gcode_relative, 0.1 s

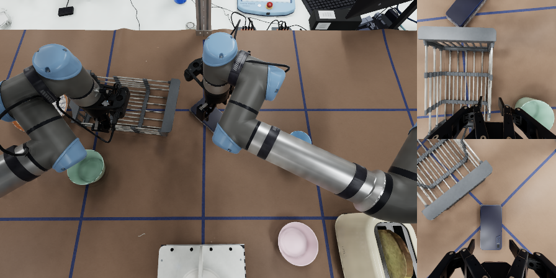R 551 -48 82, 0 0 -100, 70 -72 0, 87. L 509 291 95, 0 0 -100, -99 13 0, 46. Camera 188 -17 791, 35 -1 -94, -1 -100 1

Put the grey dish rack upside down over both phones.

T1 G91 G1 X0.0 Y0.0 Z0.0 A0.0 B0.0 C0.0 S87.6
T2 G91 G1 X0.0 Y0.0 Z0.0 A0.0 B0.0 C0.0 S44.9
